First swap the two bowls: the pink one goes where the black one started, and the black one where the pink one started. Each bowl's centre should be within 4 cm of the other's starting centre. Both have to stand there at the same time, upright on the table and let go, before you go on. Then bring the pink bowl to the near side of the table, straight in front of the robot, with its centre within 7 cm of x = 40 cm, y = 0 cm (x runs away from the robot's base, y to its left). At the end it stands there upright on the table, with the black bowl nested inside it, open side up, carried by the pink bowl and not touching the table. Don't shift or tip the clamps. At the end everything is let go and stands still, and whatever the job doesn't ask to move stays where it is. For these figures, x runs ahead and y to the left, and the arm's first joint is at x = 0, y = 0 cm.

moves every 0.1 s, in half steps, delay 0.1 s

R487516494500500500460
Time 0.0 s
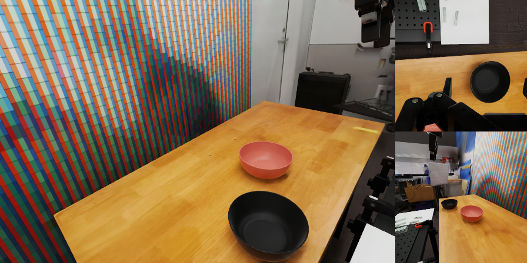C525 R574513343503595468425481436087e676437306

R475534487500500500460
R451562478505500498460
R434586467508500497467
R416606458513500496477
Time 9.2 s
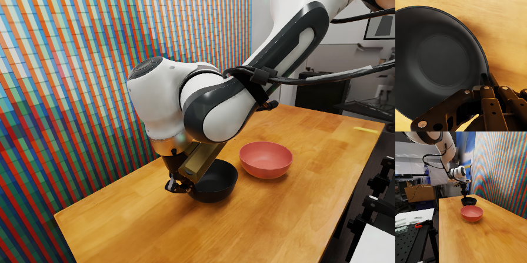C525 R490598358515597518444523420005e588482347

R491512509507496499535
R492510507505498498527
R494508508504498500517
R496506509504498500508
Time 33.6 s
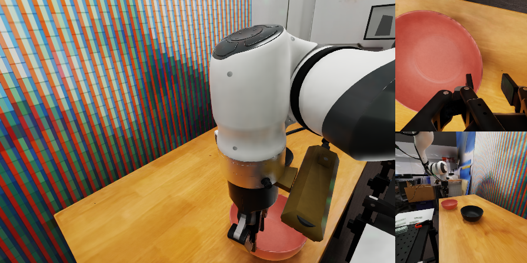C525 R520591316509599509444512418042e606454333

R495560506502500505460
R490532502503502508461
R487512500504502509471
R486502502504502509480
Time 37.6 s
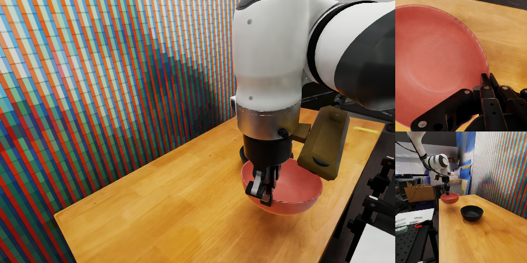C525 R530579329509599509443513419005e620444332

R629484618502498505495
R629484617502496505495
R628484616502496505495
R626484615503496508495
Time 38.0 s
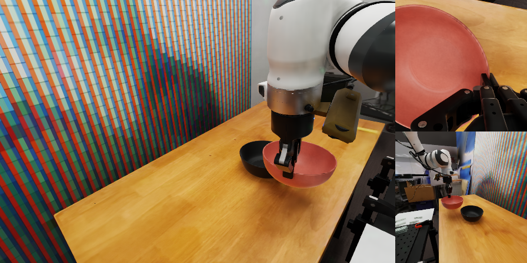C525 R548578347510599508443513419005e632438331

R624484614503496508495
R622484613503496508495
R621484612503496508495
R619486611503498508495
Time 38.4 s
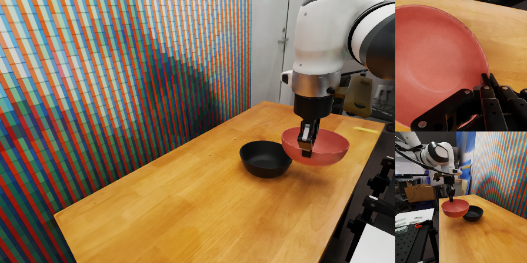C525 R567578366510599508443512419005e643435329

R616490612504498506495
R595530592504496506495
R575570573504496506495
R543598544504494504495
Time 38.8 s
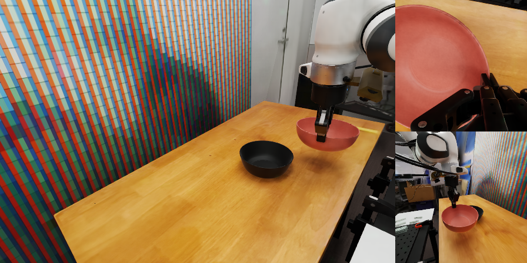C525 R584578382509599508442511419005e648434330

R517616520503494504495
R496604507
R487588500
R483560503
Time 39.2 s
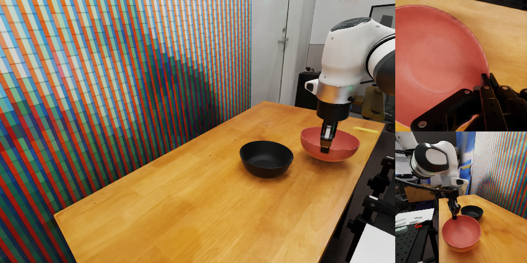C525 R590592385508599509444512418005e642436339

R480538508
R479522510
R482512509
R483508507503500504537
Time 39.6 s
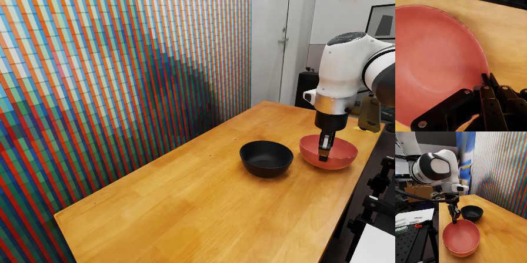C525 R590598385509599508444512418005e637439345

R484508505503500504537
R485506504503500504536
R487508503503500504526
R488508501501500503518
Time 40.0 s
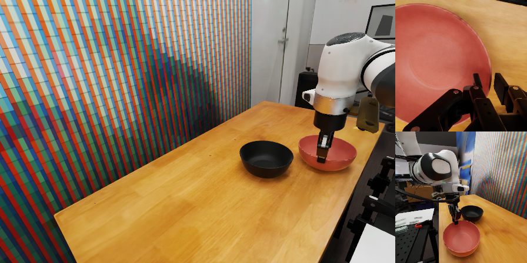C525 R589598386508599509444512418029e636439345

R491506500499500502508
R494504499
R496502500
hold
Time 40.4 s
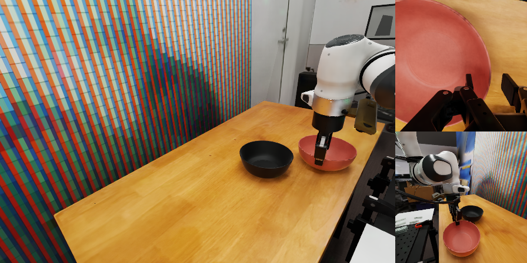C525 R588599386507599509444512418042e635440346

hold
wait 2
R500478496
R498456495
R485422490503498499500
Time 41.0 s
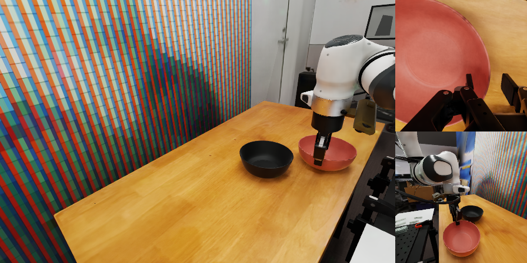C525 R587599386507599509443511419042e636439346

R478392487504496496500
R445396481508496493500
R414408475512496490500
R386444472513496488500
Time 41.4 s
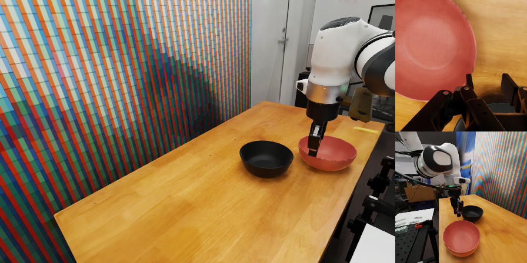C525 R580588385506599511443512419042e639437339

R370476473511500487500
R362498480512500486500
R356516488510502485500
R360524493507502486500
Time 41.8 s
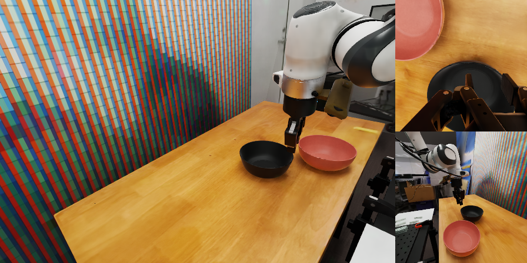C525 R560581380508598517445519419042e635438337

R366526495506502487500
R386522499505502489500
R405518502504502491500
R441512506504502491500
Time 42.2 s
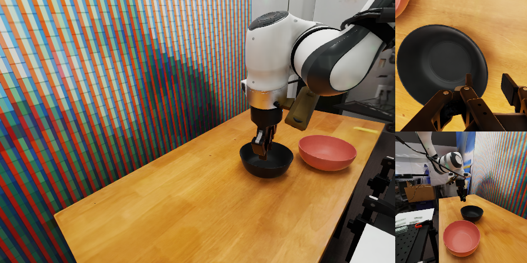C525 R541584377511598519445522420042e622444343

R470506510504500493500
R493500510504500493500
R504496511504500493500
R507494508504500493500
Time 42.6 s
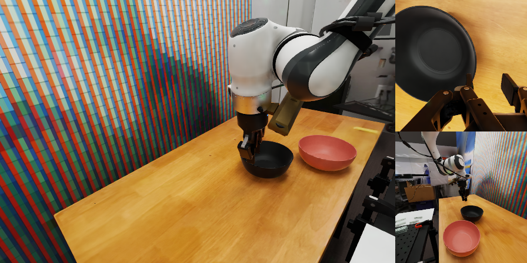C525 R534586377512597519445523420042e617448345

R507494508504500493500
R506496505
R504498502
hold
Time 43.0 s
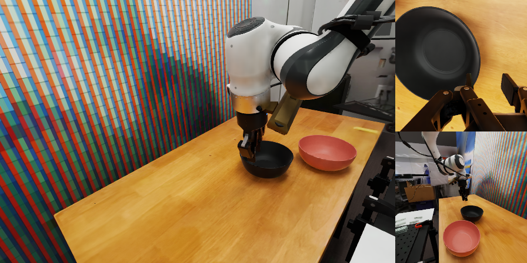C525 R535585378514597521446525420042e617448345

hold
hold
hold
hold
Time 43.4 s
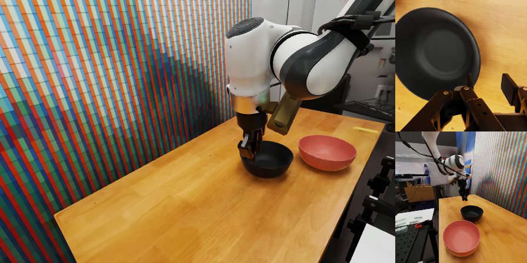C525 R535585378515597521446526420042e617448345

hold
hold
hold
R504526506
R508552511
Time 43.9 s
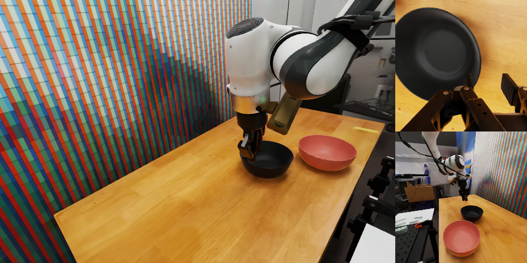C525 R535585378515597521446526420042e616449346

R512576517
R511592519
R505578516498500504460
R499556511499500506460
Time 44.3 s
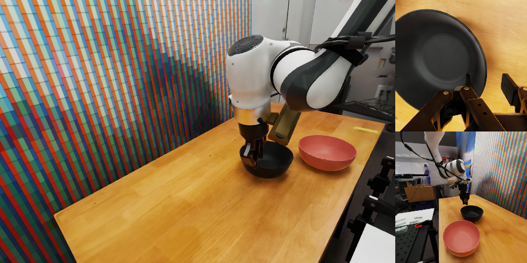C525 R538594380517596521446527420040e613452348

R493528505499500506461
R489510504501500507471
R489500504502500505481
R492500503502500505490
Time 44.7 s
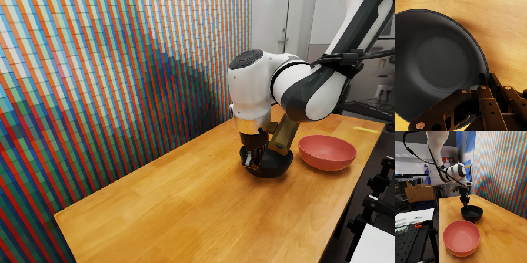C525 R539600381517596520446526420007e611454350

R493500501500500504495
R496502500500500504495
R496480500500500504495
R496458500
R497418496
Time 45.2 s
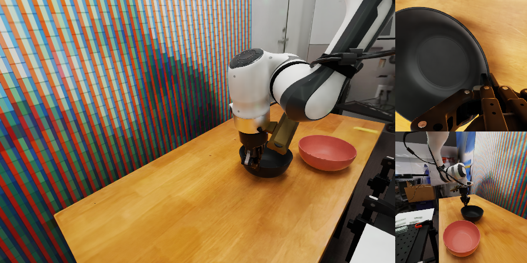C525 R538599381516597521445526420005e611454350

R502382496
R508366493
R518366491
R525402490498498495495
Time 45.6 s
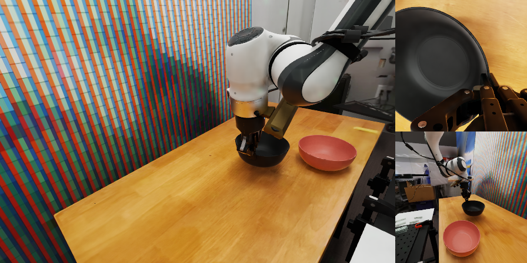C525 R534587382512597522444525421005e615450347

R530442488496498494495
R532474489496498494495
R530490488495498493495
R528492489495498493495
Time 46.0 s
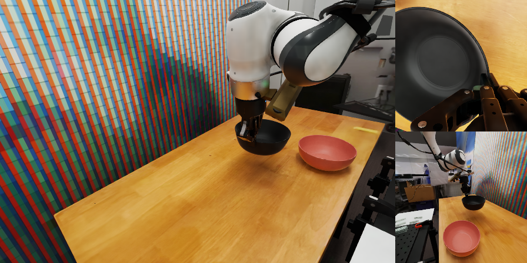C525 R534578382512597523444526421005e620446344

R525490490495498493495
R520488492496498496495
R513486496
R508488497
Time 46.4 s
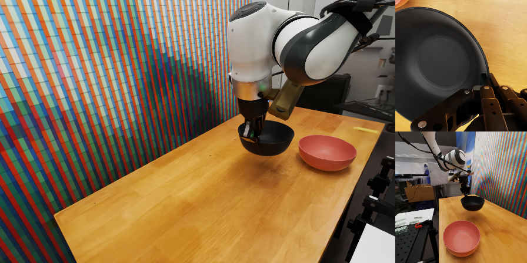C525 R537578381514597521445525420005e621445344

R505494498
hold
hold
R497504501
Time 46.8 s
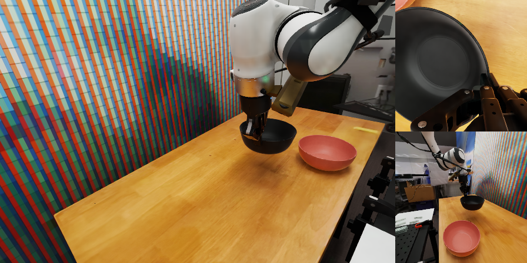C525 R538577381515597521445525420005e622444343

R497502501
R496502500
R496502500
R496502500
R496502500
R496502500
R496502500
R516502504
R538504505
R574504508
R605502510
R633498511
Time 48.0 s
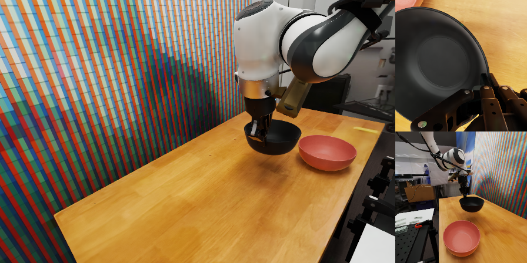C525 R543578382517597520445526420005e624443343

R655492513
R667490510502498505495
R671488507504498506495
R658488506504496506495
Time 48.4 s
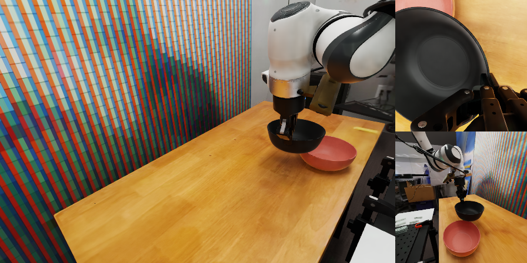C525 R564580384518597519445526421005e634438338

R646488504504496506495
R617488503504496506495
R592488504504496506495
R555488503504494506495
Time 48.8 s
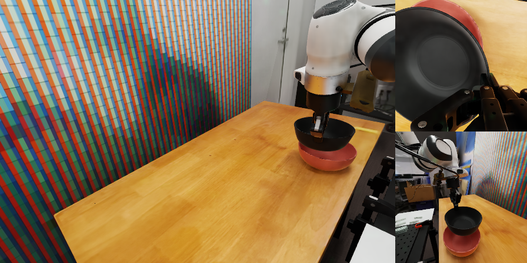C525 R585580385518597518444525421005e645435332

R528488503505494507495
R509490504505494507495
R502492505504494504495
R501492507504496504495
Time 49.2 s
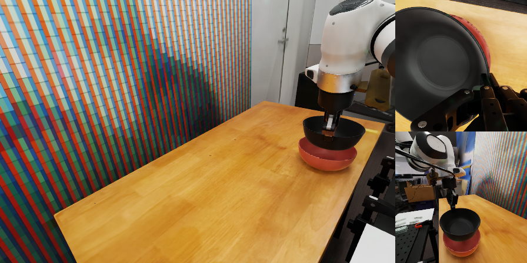C525 R590579385517597519444525421005e650434328

R498492508504496504495
R501494507503496504495
R502496505
R501498503
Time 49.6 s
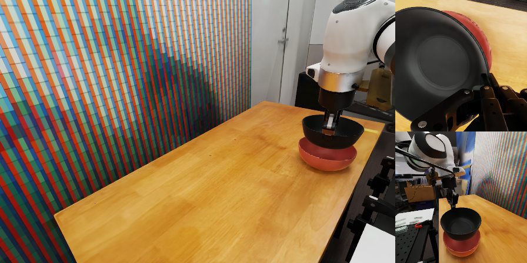C525 R590579385515597520445525420005e650433328

hold
hold
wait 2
R500520500
R500540500
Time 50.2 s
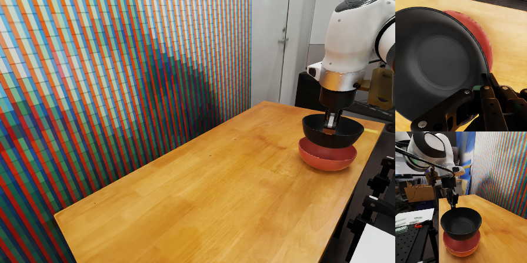C525 R590578386514597521446525420005e651433328

R500564500
R497586496
R494588495498506499495
R491582496496506500495
